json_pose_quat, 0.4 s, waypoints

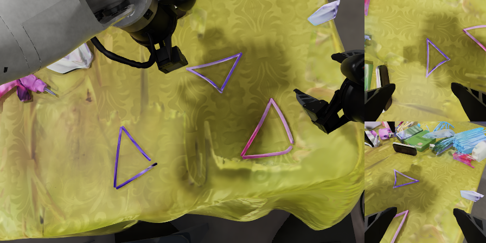R 367 -189 136, 62 41 -67, 56 -83 1, 82. L 479 32 137, 3 -25 -97, -99 -13 0, 82. Camera 150 -24 847, 25 8 -96, -14 -98 -12
{"right": {"position": [0.367, -0.189, 0.136], "rotation": [0.115, -0.874, -0.267, -0.390], "gripper": 0.082}, "left": {"position": [0.479, 0.032, 0.137], "rotation": [0.086, 0.747, -0.652, 0.096], "gripper": 0.082}}

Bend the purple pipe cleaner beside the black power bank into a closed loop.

{"right": {"position": [0.364, -0.194, 0.138], "rotation": [0.121, -0.872, -0.273, -0.387]}, "left": {"position": [0.479, 0.036, 0.142], "rotation": [0.086, 0.747, -0.652, 0.097]}}
